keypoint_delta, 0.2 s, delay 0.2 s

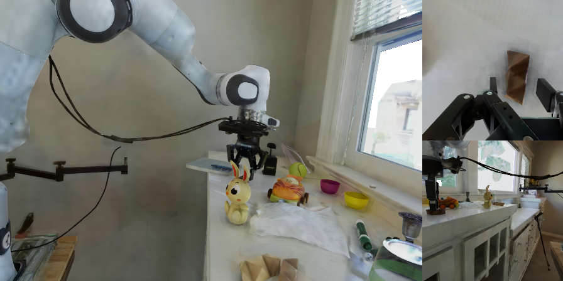R 126 219 784, -2 100 3, -84 -3 54, 52. Camera 248, 1 14 99, 100 -8 0

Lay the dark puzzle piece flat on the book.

R497516501501497497508501492
